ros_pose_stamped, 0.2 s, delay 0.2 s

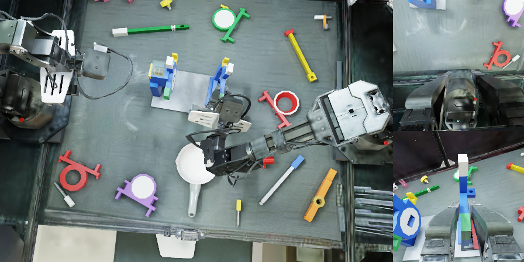R 53 -56 142, 97 -5 -26, -10 -97 -21, 12. L -1 271 263, 0 -13 -99, -100 0 0, 32. Camera -272 -11 1031, 23 1 -97, 7 -100 0
right_pose: {position: {x: 0.0526, y: -0.0565, z: 0.1418}, orientation: {x: -0.786, y: 0.106, z: -0.607, w: 0.053}}
right_gripper: {position: 0.0118}
left_pose: {position: {x: -0.0012, y: 0.2713, z: 0.2631}, orientation: {x: 0.707, y: -0.705, z: 0.046, w: 0.045}}
left_gripper: {position: 0.0321}

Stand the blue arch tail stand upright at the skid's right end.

right_pose: {position: {x: 0.0491, y: -0.0562, z: 0.1370}, orientation: {x: -0.784, y: 0.112, z: -0.608, w: 0.053}}
right_gripper: {position: 0.0000}
left_pose: {position: {x: -0.0014, y: 0.2713, z: 0.2628}, orientation: {x: 0.706, y: -0.705, z: 0.046, w: 0.044}}
left_gripper: {position: 0.0323}
